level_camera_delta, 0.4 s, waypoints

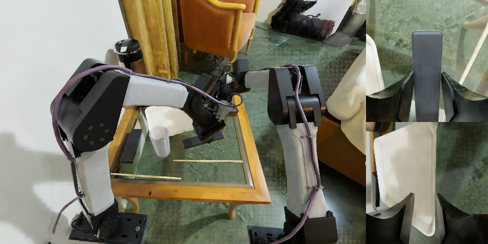R 88 511 601, -73 57 38, 67 72 20, 33. L 70 506 401, 51 85 14, 25 1 -97, 40. Camera 567, -4 73 69, 100 5 0

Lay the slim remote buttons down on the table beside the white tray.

R500498501501500500501 L495537497499500503482
